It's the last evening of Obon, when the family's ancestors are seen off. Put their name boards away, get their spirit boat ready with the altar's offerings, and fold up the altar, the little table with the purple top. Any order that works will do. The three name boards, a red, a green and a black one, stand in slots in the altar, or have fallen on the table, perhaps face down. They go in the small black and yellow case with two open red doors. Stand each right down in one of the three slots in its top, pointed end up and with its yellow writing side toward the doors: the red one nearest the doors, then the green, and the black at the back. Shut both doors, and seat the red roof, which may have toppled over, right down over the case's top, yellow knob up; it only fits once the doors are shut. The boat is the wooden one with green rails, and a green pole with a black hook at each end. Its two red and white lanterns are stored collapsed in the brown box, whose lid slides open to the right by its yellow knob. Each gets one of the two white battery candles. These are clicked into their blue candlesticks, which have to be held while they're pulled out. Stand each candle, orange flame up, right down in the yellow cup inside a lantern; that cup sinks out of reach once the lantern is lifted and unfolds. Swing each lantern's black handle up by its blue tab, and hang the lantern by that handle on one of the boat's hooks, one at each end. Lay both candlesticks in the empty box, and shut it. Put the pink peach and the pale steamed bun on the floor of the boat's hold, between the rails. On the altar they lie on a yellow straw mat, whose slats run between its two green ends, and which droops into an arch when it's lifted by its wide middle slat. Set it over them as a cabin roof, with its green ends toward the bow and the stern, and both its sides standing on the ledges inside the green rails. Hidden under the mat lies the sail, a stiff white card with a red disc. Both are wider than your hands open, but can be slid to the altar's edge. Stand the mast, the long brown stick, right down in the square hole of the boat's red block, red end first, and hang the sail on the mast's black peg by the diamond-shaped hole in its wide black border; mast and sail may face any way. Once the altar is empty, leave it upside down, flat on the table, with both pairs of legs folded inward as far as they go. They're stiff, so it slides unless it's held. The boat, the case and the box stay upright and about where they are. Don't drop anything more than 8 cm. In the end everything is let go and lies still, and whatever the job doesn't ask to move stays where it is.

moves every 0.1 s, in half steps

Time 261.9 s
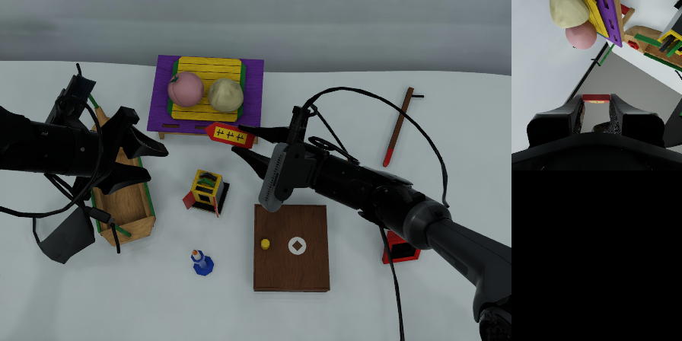C568 R493650318414521548472558424027 L465646309565573521445564447042

R457460442526488503490 L516478499485480471500
R466466452522490503490 L516482499485482475500
R481472473514496503490 L520480505483480471500
R493478488508500504490 L524480509482480469500
R500484498 L520486505485484475500
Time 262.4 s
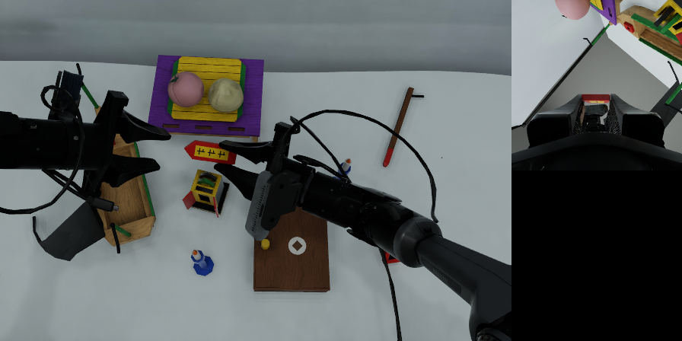C568 R488648311412516544477566429027 L468640312574562526465568436042

R500486500 L522500503487488481500
R500486500 L522512501489494487500
R500486500 L522518501490494491500
R500488500 L522522501490496493500
R500492500 L522524501490496495500
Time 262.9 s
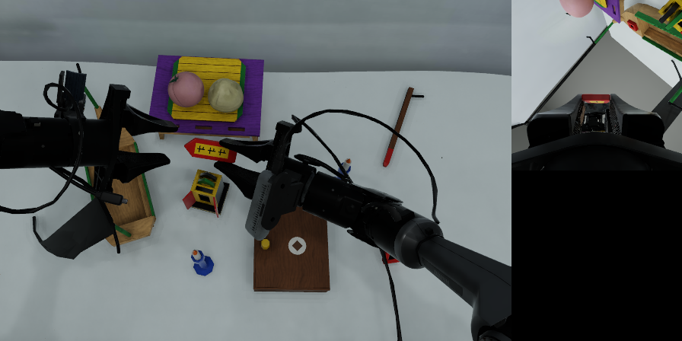C568 R488646311412515545475567430027 L471639313577557527473569433042

L522524503490496495500
L520524505492496494500
L514522503494496496500
L510518501494496498500
L506518500
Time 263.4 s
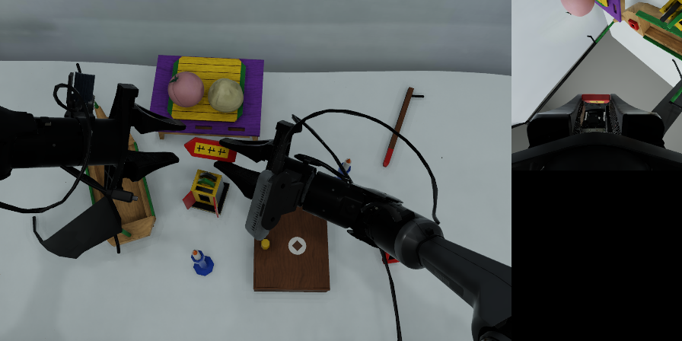C568 R488646311412514545475567430027 L474640314578556528476568431042

L506518498
L504518496
L504518496
L504516498
L502512498
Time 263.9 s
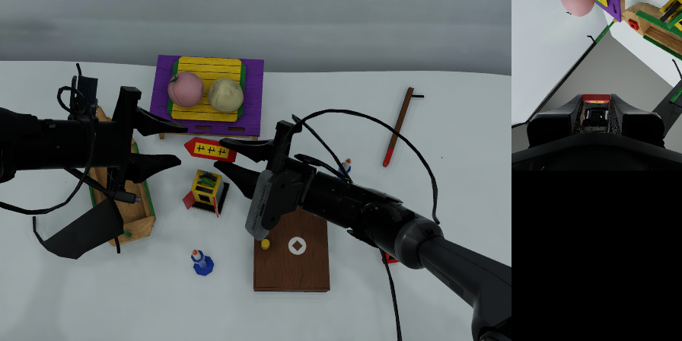C568 R488646311412514545475567430027 L474642313578556527476567430042

L502506500
hold
hold
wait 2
L508508500
L514516499498500498500
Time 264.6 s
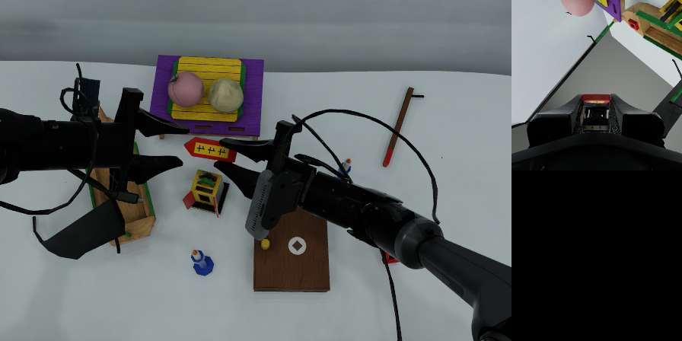C568 R488646311412514545475567430027 L475643313578556527477566429042

L518522499
L514518499
L512512501
L512506505
L514506507
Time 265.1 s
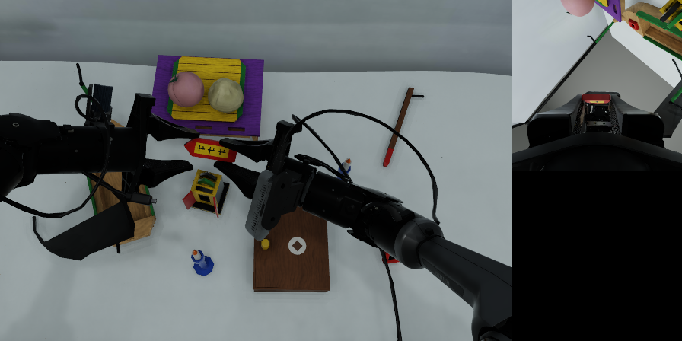C568 R488646311412514545475567430027 L478646313578556526478565427042

L514504509504502500500
L515502511506502500500
L511498511506502500500
L506494510506502500500
L503492510
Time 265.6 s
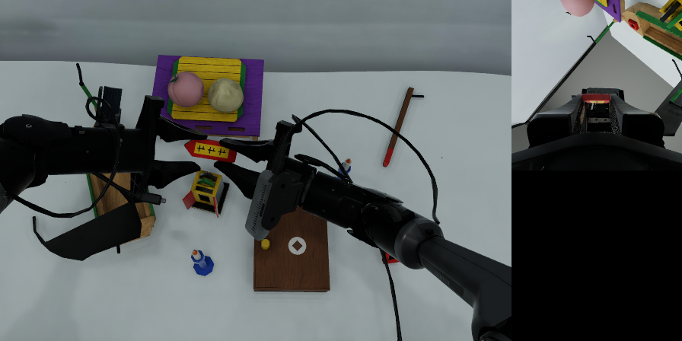C568 R488646311412514545475567430027 L480648314579556526478565427042

L500490508504500500460
L500490508504500500460
R500496504 L500494504502500500473
R502496504 L500494504502500502474
R500496504 L500494504502500502474
R500498502 L500496502502500500474
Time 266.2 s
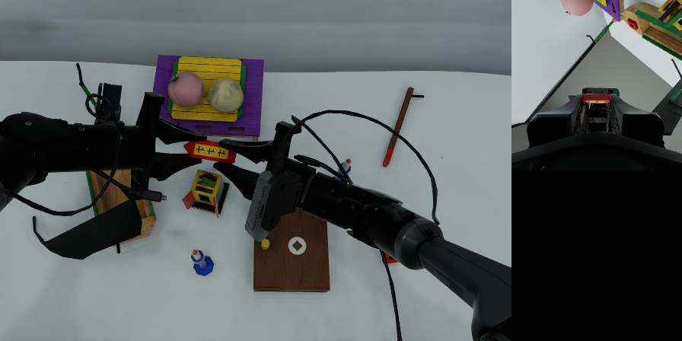C568 R488646311412514545475567430027 L480647315579556527478566428027

hold
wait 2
R500500502500500500516
R500500500500500500516
R500498500500500500514
hold
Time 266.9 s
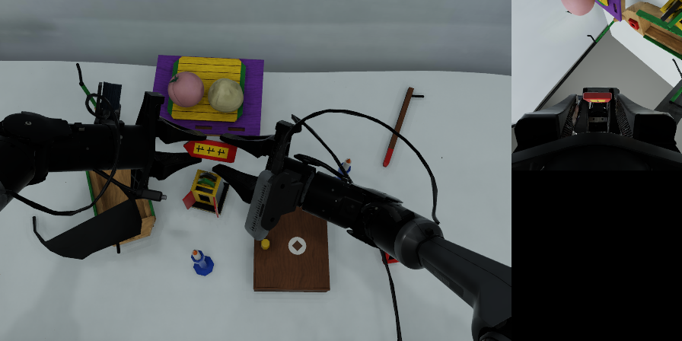C568 R488646311412514545475567430041 L480647315578556527477566429027

hold
hold
R530500491
R557498481500500498500
R555500479
R560490497506504498500
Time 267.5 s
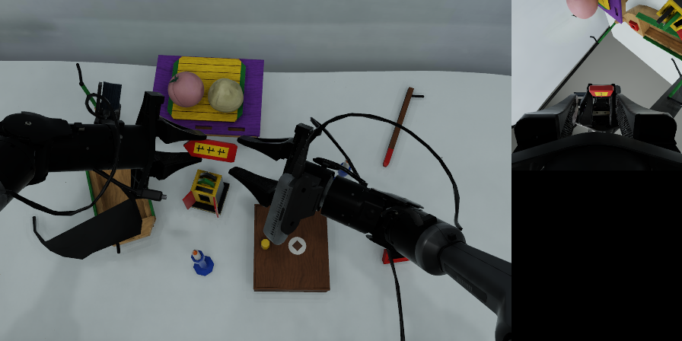C568 R494644310412514546474566430041 L480647315579556527478566429027

R565480513508508500500
R563476517510508501500
R560474533510512501500 L500502498502504506490
R552476545510512501500 L502504496505506512490
R549474558510514501500 L502504494509510518490
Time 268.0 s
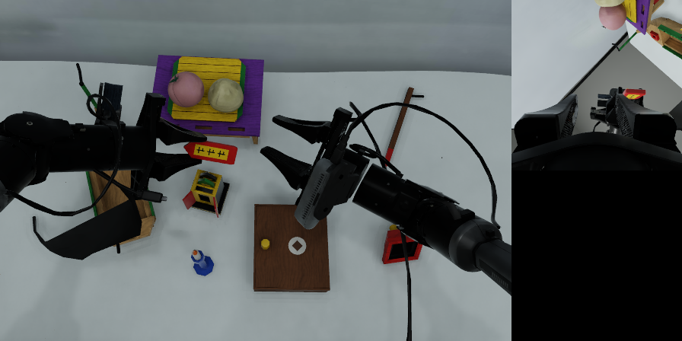C568 R506638316416509554467570437041 L480648314578557526475566429027

R536480546508510500500 L502502496509508516490
R536480546508510500500 L500500498513510521490
R539480552508512500500 L500502500517514527490
R534488544506510500500 L500500502517514525490
R523502529502508498500 L498500502519516529490
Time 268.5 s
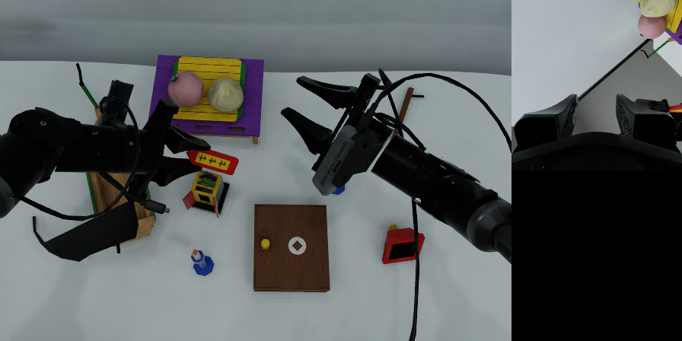C568 R513630325420502560461575446041 L481649312571566524460566437027

R511514513 L496502500522518531490
R504518508 L496502500526520537490
R504518506 L496502502528522539490
R504518506 L494502504528522539490
R504518506 L494500504528522539490
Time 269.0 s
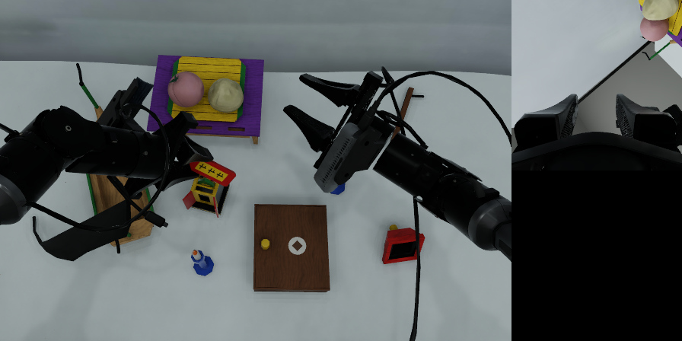C568 R513631326421503561461575446041 L480651310558578523436562454027

R504516506 L494500504528522539490
R502510504 L494498506528522537490
R502504502 L494496508530524537490
L495496510530524537490
L495494512530524537490
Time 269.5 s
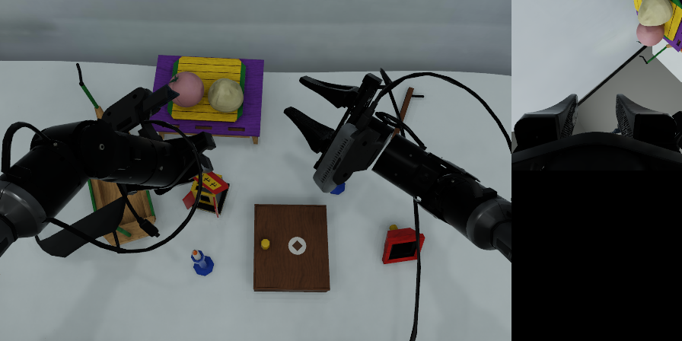C568 R514633327421504561461574445041 L479653308543587527416549475027

L495494512530524535490
L495494514530524535490
L497492514530526535490
L497496514530526535490
L497496514530526535490
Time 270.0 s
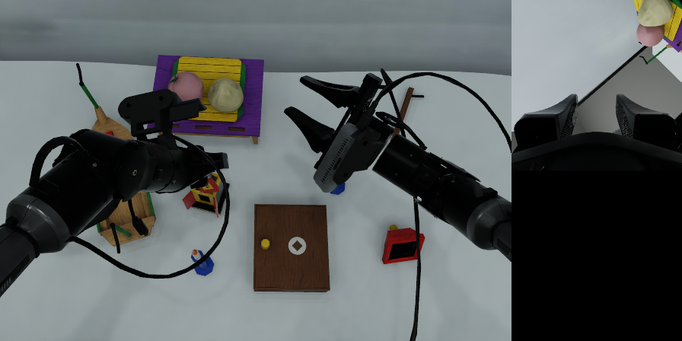C568 R514633327421504561461574445041 L479654309529590533405532497027

L497500514530528533490
L497502514528528533490
L499510516528530531490
L501514520528530531490
L503522518521522521490
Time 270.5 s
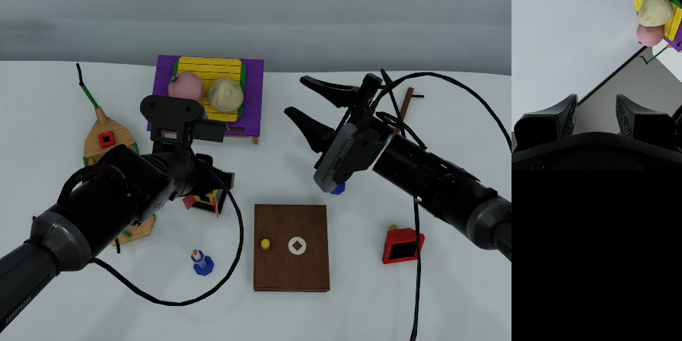C568 R514633327421504561461574445041 L478655310517588544402509519027

L503526514515514511490
L504528510508506506490
L504526508506504504490
L506524508504504504490
L506522508504506502490
